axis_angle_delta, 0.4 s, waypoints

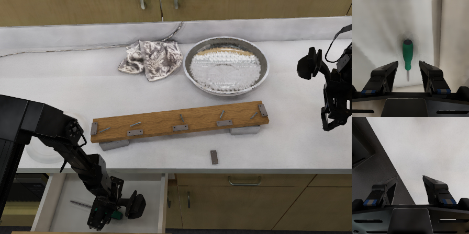R 375 -438 135, -1 0 -100, 87 -49 -1, 62. L 308 213 -119, 7 20 -98, -91 42 2, 52. Camera -6 -18 715, 61 -3 -79, -13 -99 -6

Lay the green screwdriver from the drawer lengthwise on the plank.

right position: 0.0 0.0 0.0; rotation: 0.36 0.39 0.85 0.1; gripper: 6.3
left position: 0.1 -0.1 -2.2; rotation: -0.42 -0.01 -0.91 0.2; gripper: 5.0
